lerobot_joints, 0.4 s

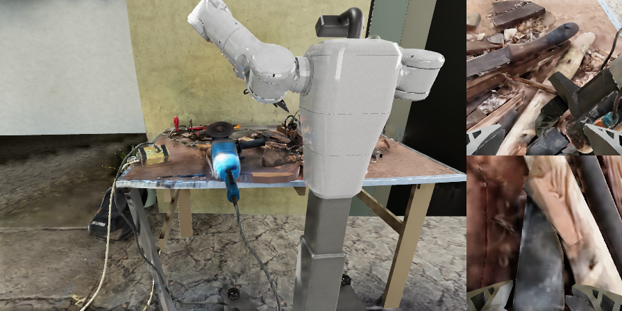R joints -164 77 134 -121 130 -10 -64, 393 -13 30, 66 7 -75, 44 -84 31, 42. L joints 132 55 -120 -98 -83 -8 -50, 400 34 223, -7 -70 -71, -98 19 -9, 53. Camera -701 355 402, 94 -7 -33, -8 -100 0
{"right_j1.pos": -164.4, "right_j2.pos": 77.5, "right_j3.pos": 134.0, "right_j4.pos": -121.4, "right_j5.pos": 129.7, "right_j6.pos": -9.6, "right_j7.pos": -64.5, "right_grip.pos": 53, "left_j1.pos": 132.5, "left_j2.pos": 55.3, "left_j3.pos": -120.2, "left_j4.pos": -98.4, "left_j5.pos": -83.2, "left_j6.pos": -7.9, "left_j7.pos": -50.5, "left_grip.pos": 67}

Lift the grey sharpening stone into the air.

{"right_j1.pos": -163.1, "right_j2.pos": 80.9, "right_j3.pos": 130.2, "right_j4.pos": -119.8, "right_j5.pos": 131.6, "right_j6.pos": -12.9, "right_j7.pos": -61.1, "right_grip.pos": 47, "left_j1.pos": 132.5, "left_j2.pos": 55.3, "left_j3.pos": -120.2, "left_j4.pos": -98.4, "left_j5.pos": -83.2, "left_j6.pos": -7.9, "left_j7.pos": -50.5, "left_grip.pos": 68}
